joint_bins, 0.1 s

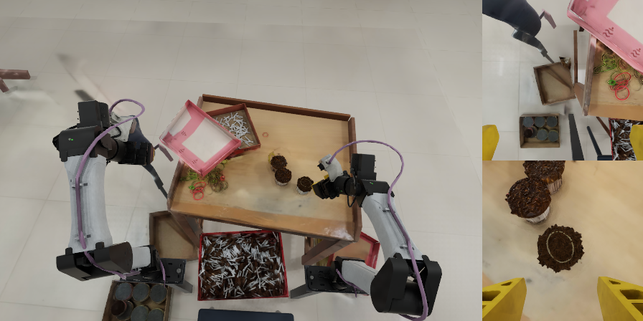R joints -2 69 49 -38 -24 -32, 295 -252 137, 48 40 -78, 61 -79 -2, 51. L joints 13 78 98 -84 6 12, 276 358 296, 45 -1 -89, -1 -100 1, 94. Camera -121 27 957, 51 1 -86, 5 -100 2

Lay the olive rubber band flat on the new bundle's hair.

128 128 128 128 128 128 140 128 128 128 128 128 128 255
